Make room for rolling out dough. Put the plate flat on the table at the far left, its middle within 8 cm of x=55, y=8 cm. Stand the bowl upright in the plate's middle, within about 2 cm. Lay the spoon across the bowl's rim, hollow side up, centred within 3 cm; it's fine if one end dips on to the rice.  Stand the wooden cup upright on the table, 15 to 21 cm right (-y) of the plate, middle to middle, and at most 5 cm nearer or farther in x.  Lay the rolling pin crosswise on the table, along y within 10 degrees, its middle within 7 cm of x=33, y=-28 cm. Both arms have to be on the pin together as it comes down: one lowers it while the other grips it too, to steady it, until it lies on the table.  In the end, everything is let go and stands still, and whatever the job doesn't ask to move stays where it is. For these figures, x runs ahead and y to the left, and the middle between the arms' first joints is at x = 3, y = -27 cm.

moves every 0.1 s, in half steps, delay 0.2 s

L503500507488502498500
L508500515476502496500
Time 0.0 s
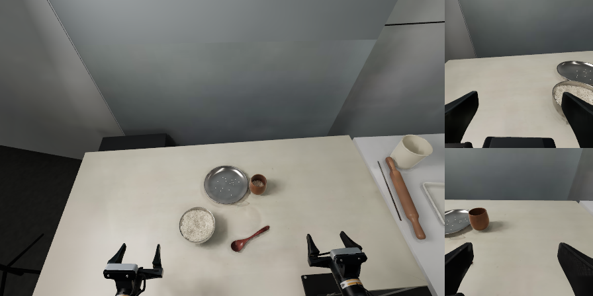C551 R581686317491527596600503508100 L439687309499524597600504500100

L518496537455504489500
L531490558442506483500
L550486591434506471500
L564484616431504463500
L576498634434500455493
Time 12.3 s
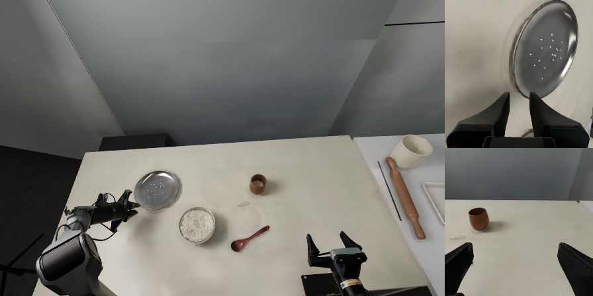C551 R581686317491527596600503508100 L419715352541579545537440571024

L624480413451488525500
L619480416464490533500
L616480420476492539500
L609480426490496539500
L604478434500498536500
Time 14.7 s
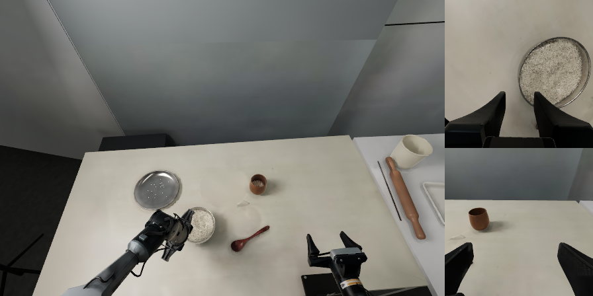C551 R581686317491527596600503508100 L468703320508598518545480587034

L501502506
L501502506
L501502506
L501502506
L501502504
L501502504
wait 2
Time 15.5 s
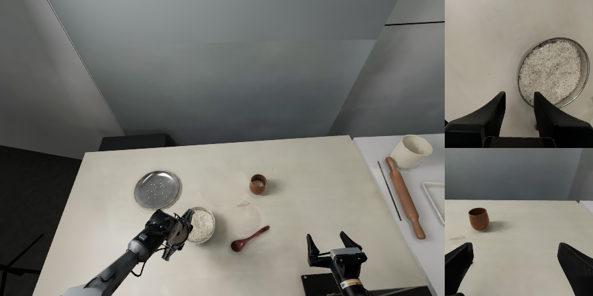C551 R581686317491527596600503508100 L468703321509598519545480587034

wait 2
L501520504496498501500
L501538508489498504500
L502560512485498506500
L502570514485498508500
L502560514489498504500
L502548511493498503500
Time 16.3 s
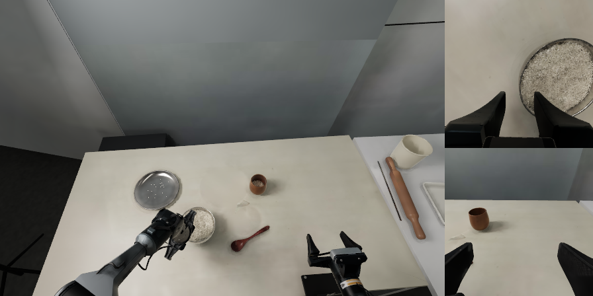C551 R581686317491527596600503508100 L469710322505599512545487588034

L503538509
L501536504
L500524502
L498512500
L497510495
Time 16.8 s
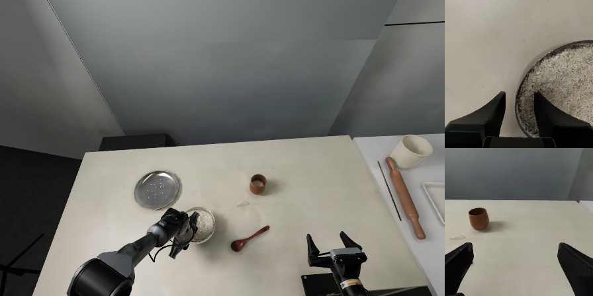C551 R581686317491527596600503508100 L470719324503600509545490589034

L495510493
L495510493496500501467
L495510493496500501467
L494512489493500503480
L494508487493498503494
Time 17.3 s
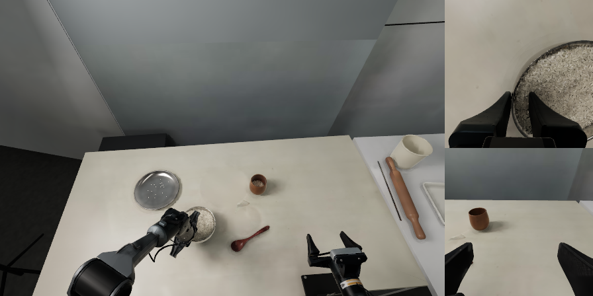C551 R581686317491527596600503508100 L470719325504599511545488588014

L494508487493498503494
L494508489493500503494
L493508491
L493508491
L495490493498500500494
L497472495
L498446500502498498494
L501424506507498495494
L495406534513492492494
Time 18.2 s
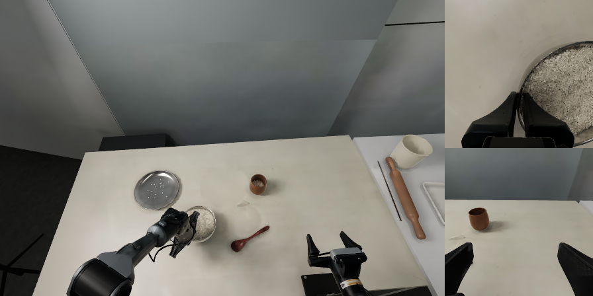C551 R581686317491527596600503508100 L469719324503600509545491589007

L490396561520486491494
L466412588518474491494
L446432599513466494494
L427454604509462495494
L423468603507462497494
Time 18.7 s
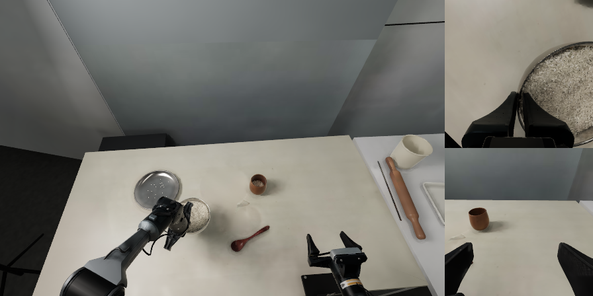C551 R581686317491527596600503508100 L464707330503600509536490593007

L420472605509466497494
L420470607511468498494
L418466608513470496494
L416464608514472498494
L420464605516476499494
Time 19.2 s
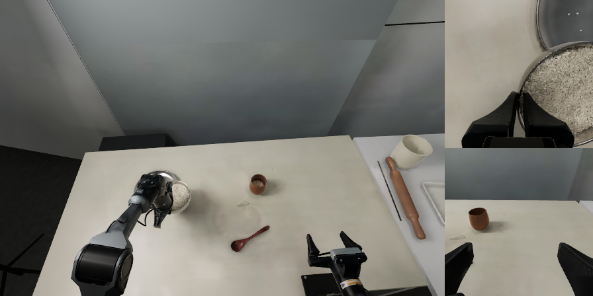C551 R581686317491527596600503508100 L448707348500600507511493599007

L425464599516478499494
L438462583516484499494
L448460569516488499494
L470458546516492501494
L487458532514496500494
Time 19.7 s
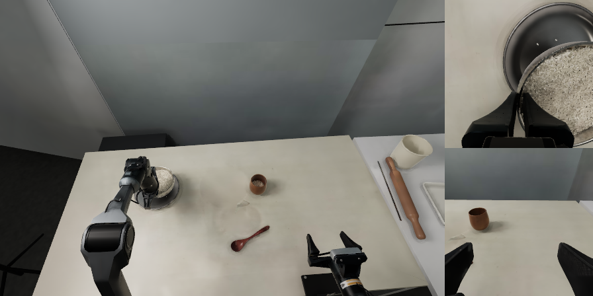C551 R581686317491527596600503508100 L432709364499600509495491599007

L496456522514500500494
L499456520514500500494
L501456520514500500494
L501456520514500500494
L500456522514500500494
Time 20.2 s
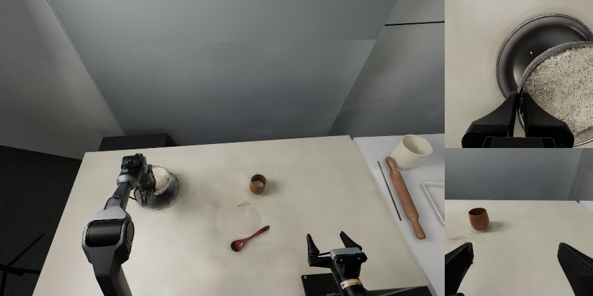C551 R581686317491527596600503508100 L430709366499600509492491599007

L498456522516500501494
L498456522516500501494
L498454522516500501494
L493474519514498500494
L485492516512498500494
L483506516510496500494
L481514515510496500494
L487508518510496500494
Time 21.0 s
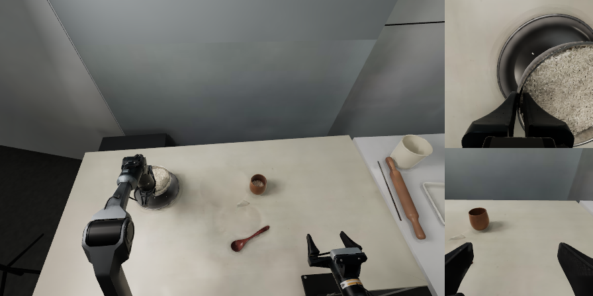C551 R581686317491527596600503508100 L429711366499600508492492599007

L492500523512498500494
L496494526514500500494
L496496526514500500494
L497494520512500500494
L497490516510500500494
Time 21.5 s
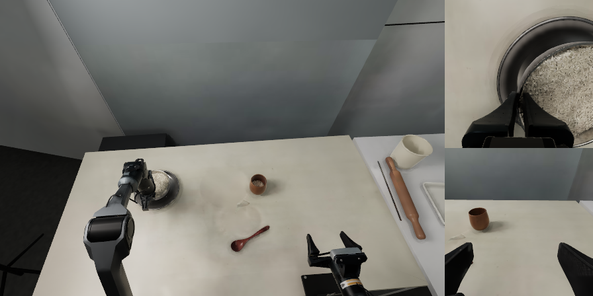C551 R581686317491527596600503508100 L427718366499600507490493599007

L498486514508500499527
L498486512508500499527
L498486510506500499520
L499488506
L497488504
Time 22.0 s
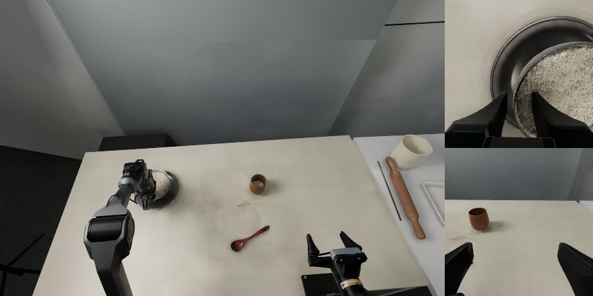C551 R581686317491527596600503508100 L427718367498599510490490599031

L497488504
L499488504
L501468496506498499500
L500448490510498500500
L505424479512504500500
L513410472514508502500
L545432463508532503500
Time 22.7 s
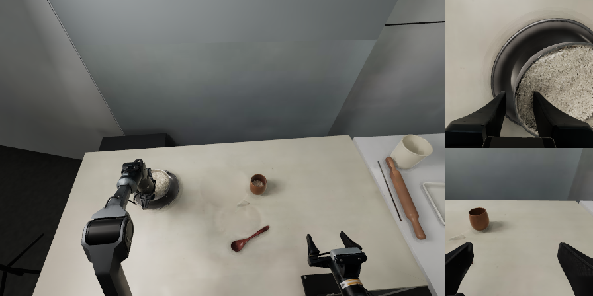C551 R581686317491527596600503508100 L427715367498599513490487599032

L576458456501556506500
L601486452494576509500
L609500453492584511500
L607504454492586511500
L604506456492584509500
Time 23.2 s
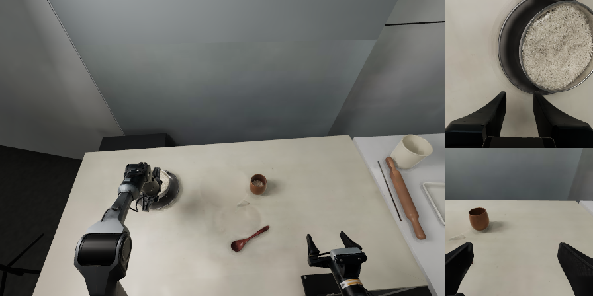C551 R581686317491527596600503508100 L439705361499598518520483597032

L602504456494584509500
L602504458496584510500
L604504458497586508500
L604504458497586508500
L602504458499586508500
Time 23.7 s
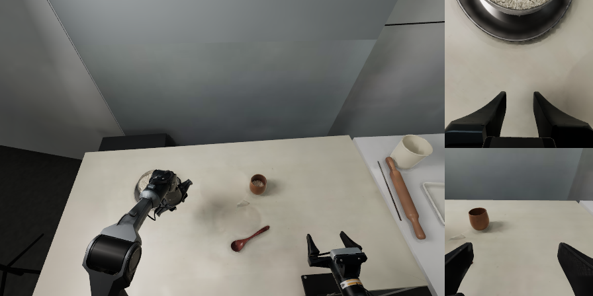C551 R581686317491527596600503508100 L460708353502599512571490570032

L602506458499584508500
L602510458499584508500
L602512458499584508500
L605510462501586506500
L607506465503586505500
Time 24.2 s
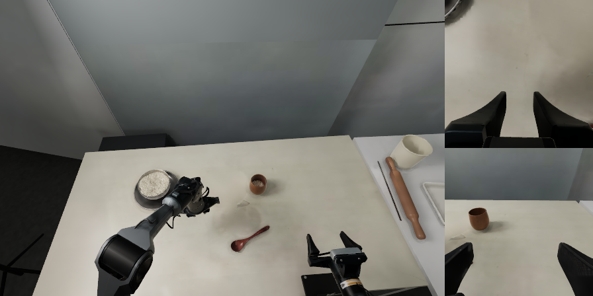C551 R581686317491527596600503508100 L481710345503600510598496518032

L609506465506586503500
L609506463506584503500
L613506464508584501500
L615506464508584501500
L611506465510582500500
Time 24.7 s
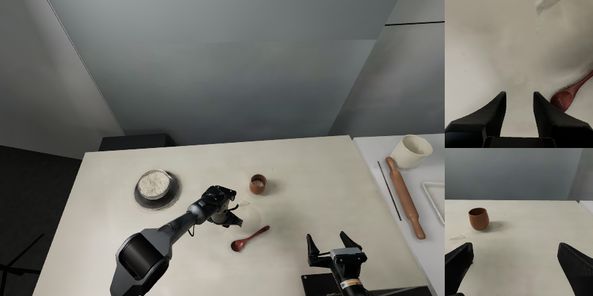C551 R581686317491527596600503508100 L502714337504600508592500460032

L607504467510578500500
L587504474508562499500
L572500479509550497500
L544498489505530497500
L525494496503516496500
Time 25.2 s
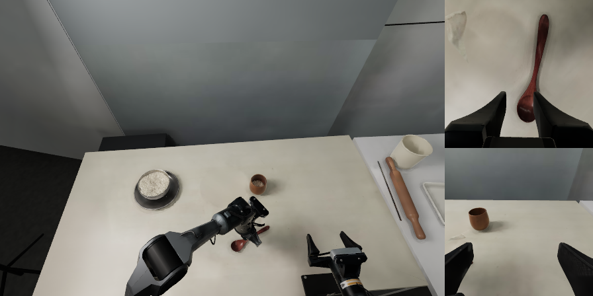C551 R581686317491527596600503508100 L522717330507599510559504420032

L514490500503506496500
L510490502
L508490501
L508490499
L508490499
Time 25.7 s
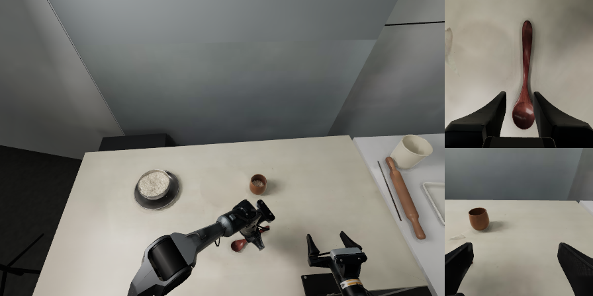C551 R581686317491527596600503508100 L525718329508599510552505415032

L508490499
L508490499
L508490499
L508490499
L508490499
L508490499
L506490499
L504492499
L504494501
L502494500
L502494500
L502494500
L502494500
L502494500
L502494500
L502494500
L502496500
hold
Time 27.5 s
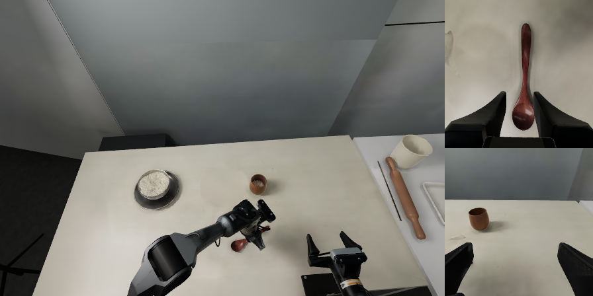C551 R581686317491527596600503508100 L526717329509599511551505414032

hold
L505518497497502504500
L507540495495506505500
L507562493495506507495
L506578491492506509495
L505570493495504507500
L501560496495502505500
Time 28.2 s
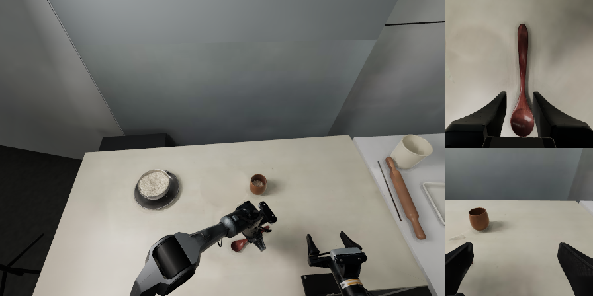C551 R581686317491527596600503508100 L527721329508599510549505413030

L500548498
L498546500
L496536497
L493526495
L491520494
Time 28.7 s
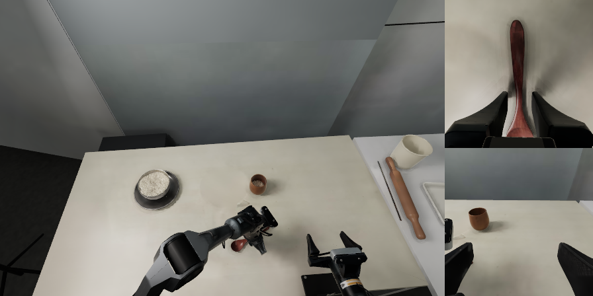C551 R581686317491527596600503508100 L529730329507599509547505412028

L491518492
L491516492497498504472
L491516492497498504472
L491516492495498503486
L489516492495500503493
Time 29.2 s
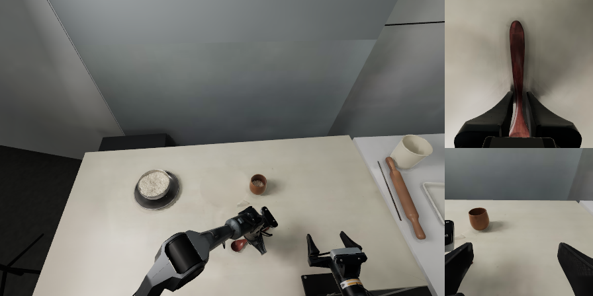C551 R581686317491527596600503508100 L529731329507599509547505412012

L491516492495500503493
L491516494495498503493
L489516494
L489516494
L486494496
L482472497498496502493
L473436502500494500493
L466406507500490498493
L429410527500480500493
L397422546498472502493
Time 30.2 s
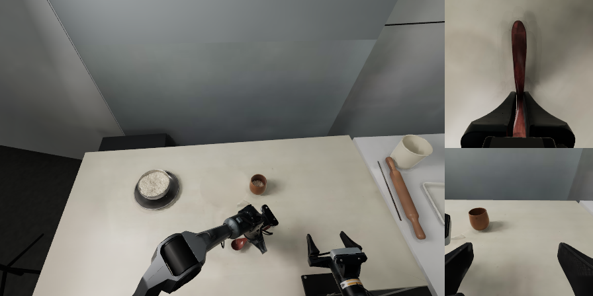C551 R581686317491527596600503508100 L529724329509599511547505412008

L366452561495462505493
L349478567493458507493
L341494567491454507493
L341498566491454507493
L343498566493454505493
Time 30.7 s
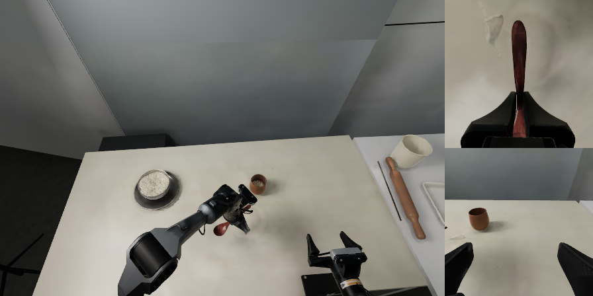C551 R581686317491527596600503508100 L508710341507599513564505424008

L346496564493454503493
L346496564496452501493
L346496562498452500493
L350492565500454498493
L351490567502456498493
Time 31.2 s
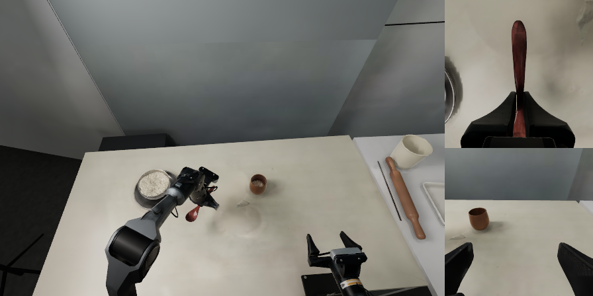C551 R581686317491527596600503508100 L478708356503599514586505448008

L351494569502458498493
L351500567502458498493
L358502562504462499493
L365502559504464499493
L391502545504472499493
